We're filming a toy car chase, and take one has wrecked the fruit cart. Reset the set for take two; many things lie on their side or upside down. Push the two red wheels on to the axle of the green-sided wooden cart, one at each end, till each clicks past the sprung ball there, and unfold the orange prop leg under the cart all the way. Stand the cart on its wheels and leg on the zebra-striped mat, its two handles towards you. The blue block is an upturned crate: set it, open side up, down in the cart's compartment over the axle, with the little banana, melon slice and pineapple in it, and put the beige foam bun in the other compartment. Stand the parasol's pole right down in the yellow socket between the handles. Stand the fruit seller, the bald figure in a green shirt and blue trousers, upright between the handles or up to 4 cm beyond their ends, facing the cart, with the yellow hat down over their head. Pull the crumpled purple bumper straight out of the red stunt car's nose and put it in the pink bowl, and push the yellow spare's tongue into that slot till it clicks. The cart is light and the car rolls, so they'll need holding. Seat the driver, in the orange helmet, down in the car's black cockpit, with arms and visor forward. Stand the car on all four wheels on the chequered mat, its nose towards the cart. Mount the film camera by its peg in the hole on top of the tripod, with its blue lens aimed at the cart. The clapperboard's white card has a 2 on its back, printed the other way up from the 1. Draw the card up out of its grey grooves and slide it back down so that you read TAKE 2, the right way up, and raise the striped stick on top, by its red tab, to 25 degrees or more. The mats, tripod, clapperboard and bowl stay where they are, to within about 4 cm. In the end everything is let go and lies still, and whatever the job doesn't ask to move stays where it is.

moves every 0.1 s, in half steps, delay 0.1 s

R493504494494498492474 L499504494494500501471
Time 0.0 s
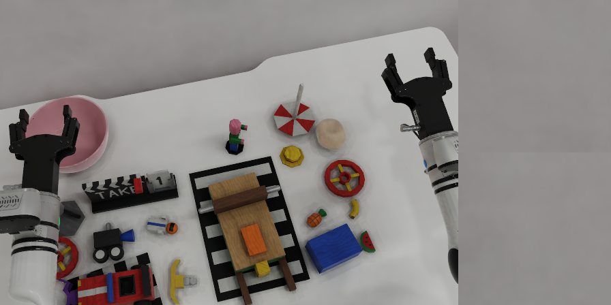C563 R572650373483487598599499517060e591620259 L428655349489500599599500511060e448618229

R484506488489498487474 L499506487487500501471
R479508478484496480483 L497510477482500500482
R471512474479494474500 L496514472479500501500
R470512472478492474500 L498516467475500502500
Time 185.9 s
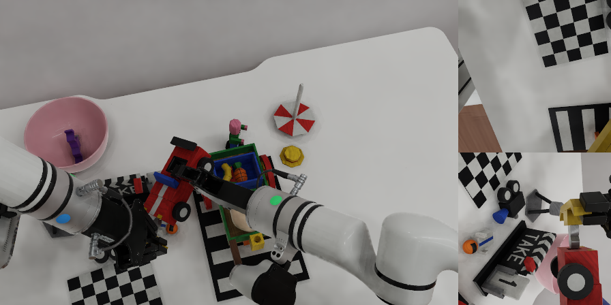C563 R483656322428548551448415507030e595614272 L477659296552585493495511599005e421586250

L503498511
L506498510
L507498512
L507498512
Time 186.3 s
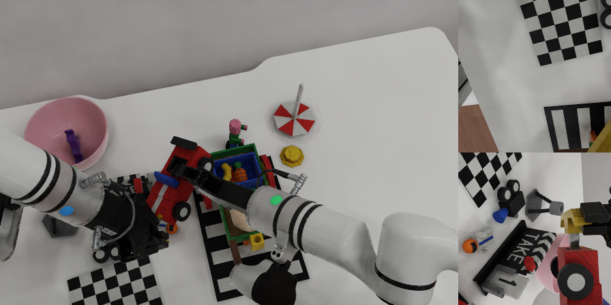C563 R483656322429548551448415506030e595614272 L477659298551586493495511599005e423585252

L507498512
L507496512
L508496510
L508496510
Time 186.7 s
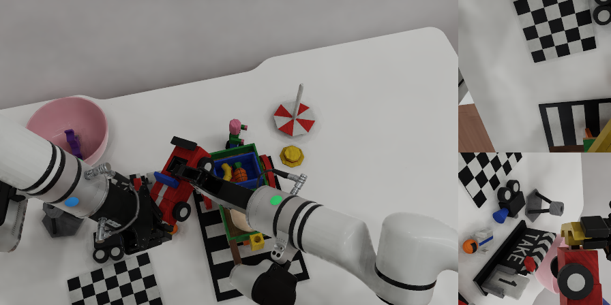C563 R483656322428548551448415507030e595614272 L479658300551586493495511599005e425584254

L508496510
L508496510
L509496515
L510494517
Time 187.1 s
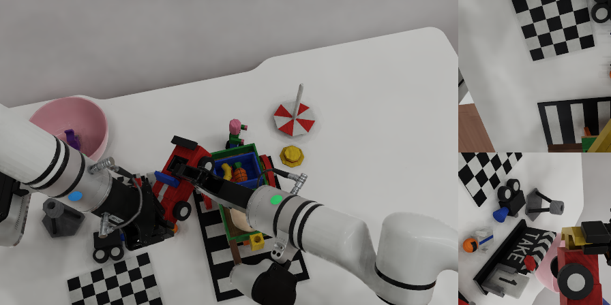C563 R483656322429548552448415507030e595614272 L479658301551586492495512599005e426584256

R499500496 L512494519
R498500493 L513494522
R496500493 L515492524
R494500490 L513490524
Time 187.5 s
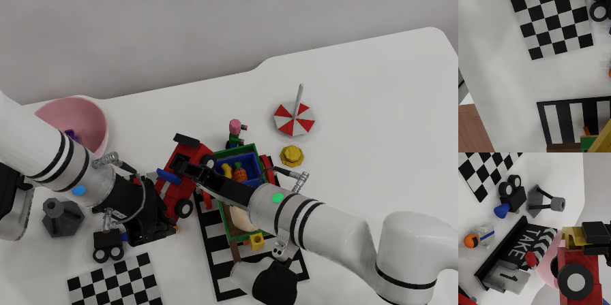C563 R484656324430548553447415506030e595614272 L480658302550586491495513599005e428583258

R493500488 L514490526505500497495
R493502488 L518490529505500497495
R491502485 L517488531507498498495
R490502483 L500500500500500500495
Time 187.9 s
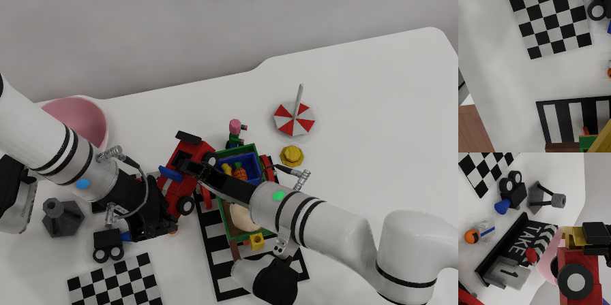C563 R485656325430548553447415506030e595613272 L480658303549586490496514599005e430583260

R488502481 L500500500
R490500483 L501498504
R491498487 L504498509
R491498487 L504498509
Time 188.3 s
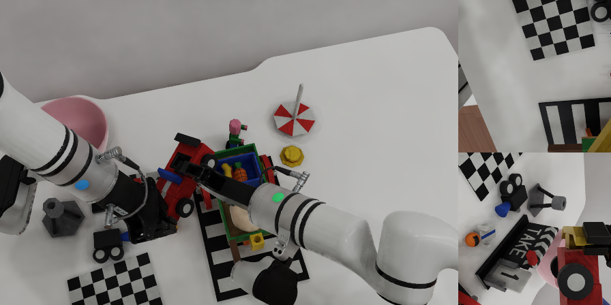C563 R484656324430548552447415507030e595613272 L480658302549586489496515599005e430583260

R493498488 L504498509
R493498488 L504498509502498500514
R491498487 L504498509502498500505
R492498490 L504498509
R492496490 L502500511
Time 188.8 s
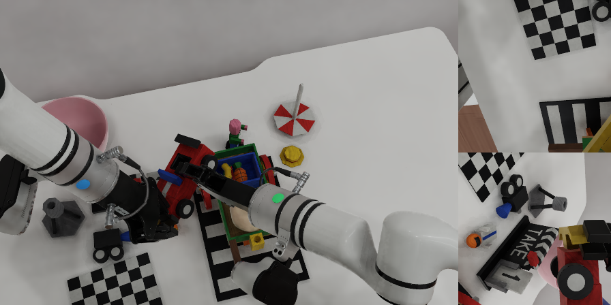C563 R484656323430548552447415507030e595613272 L480658302549586488496516599011e430582260

R492496492 L502500511
R492496492 L500500508
R492496492 L500500508
R492496492 L500500510
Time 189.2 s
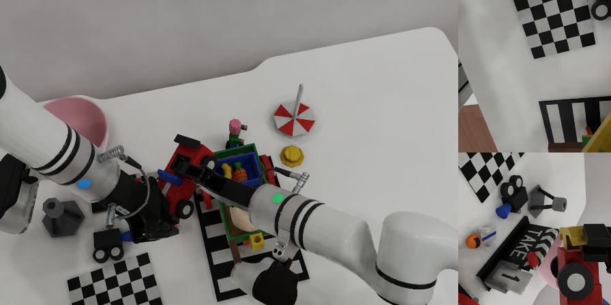C563 R484656323430548552447415507030e595614272 L481658302549586488496516599009e430582260

R492496492 L498500510
R492496492 L487480511
R492496492 L474458514
R494498492 L467436517
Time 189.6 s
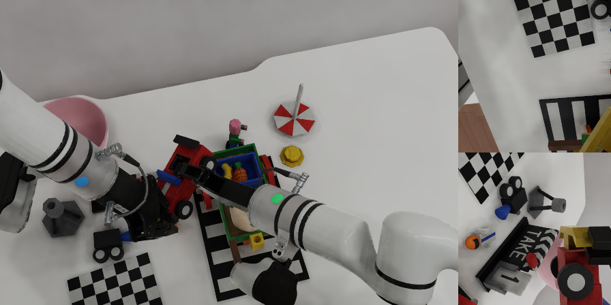C563 R484656323429548552448415507030e595614272 L480656303550586488496516599010e430581261

R497500495 L467426517
R503498505 L476436506
R503500505 L483450504
R503500505 L490474500
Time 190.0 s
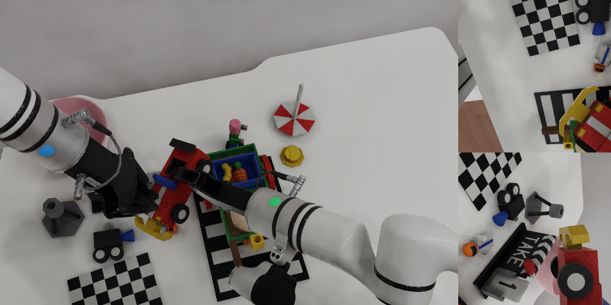C563 R483656321428548551448415507030e595614272 L475643306550586490495514599010e428574262

R503500505 L494492499
R503500503 L495500497
L497500497
L497500497
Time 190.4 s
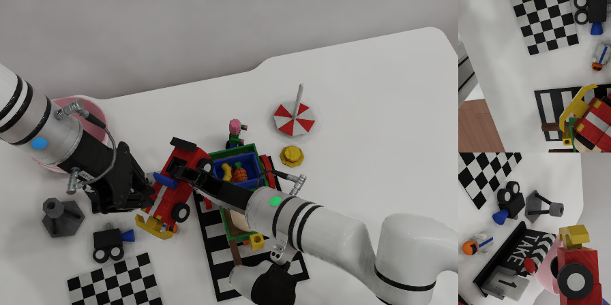C563 R483656322428548551448415507030e595614272 L474640306550586490495514599010e427572262

hold
hold
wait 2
R498494500507502506490 L499498496506506499540
R498486500514502512490 L500494490513512499540
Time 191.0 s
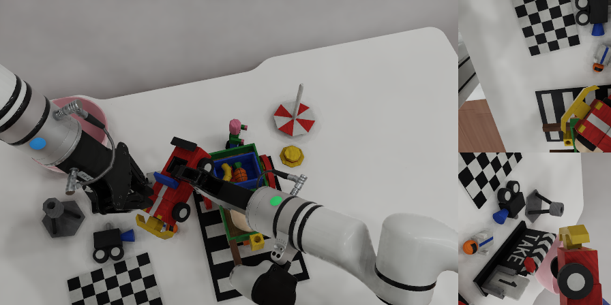C563 R483655322428546552448414505030e595614270 L474640306549586490496514599016e427573262

R494480492518502521490 L502490484519518498538
R493474494523502524490 L502488482523524497518
R495478480520490521490 L503486480525526498508
R496480472516478518490 L503486478525526498500
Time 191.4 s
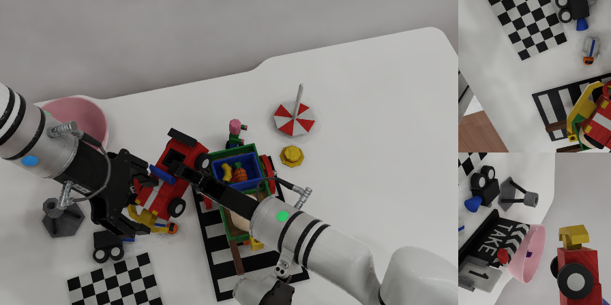C563 R482650321423528557461409491030e596620255 L474638302549587495511500599058e421574256

R499482471510468511490 L501486478525526500500
R501486469505464503490 L501486478525524500500
R498486473499462496490 L503486478527526500500
R497490477494462490490 L503486478526526502500
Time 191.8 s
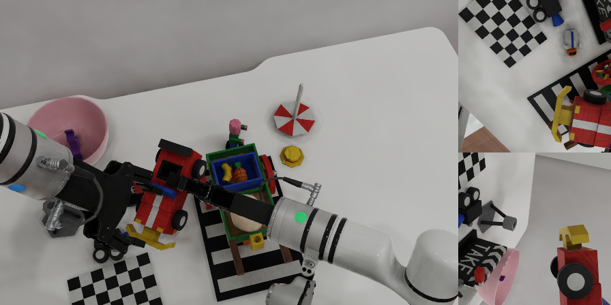C563 R482646315409520537471407479030e602615260 L475635297549587502532480593059e416575248

R497488479495462486490 L503486480524526502500
R499490477493462486490 L501486480524526502500
R501494478492464484490 L501486478524524504500
R501498478490464483490 L503486478526524504500
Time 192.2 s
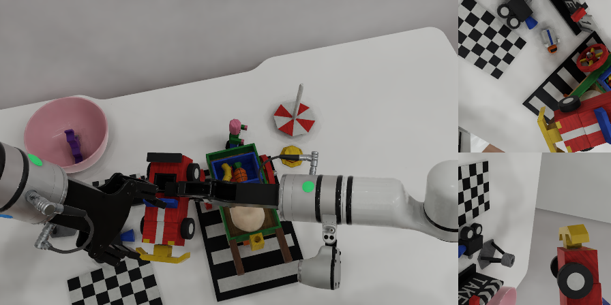C563 R481644310405529514469408476030e606602280 L475632293548587507547467582059e412575243

R502500476488466483490 L503484478526526504500
R504500476486468480490 L501486478526526504500
R506500477486470480490 L503486480523524506500
R505500481487474485490e456460537 L502488482519520505500
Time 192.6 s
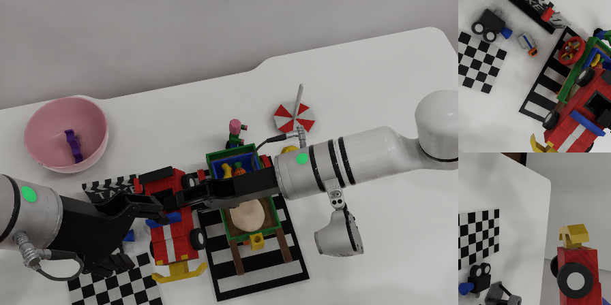C563 R482644305409541488463410477030e601588295 L476629289547587514563456564059e409576236

R503500488491482487490e466478521 L501490488516514504500
R501500488492484490490 L501492488514512503500
R497496487492484492490 L503492488514514503500
R499498487490484489490 L503492488514514503500
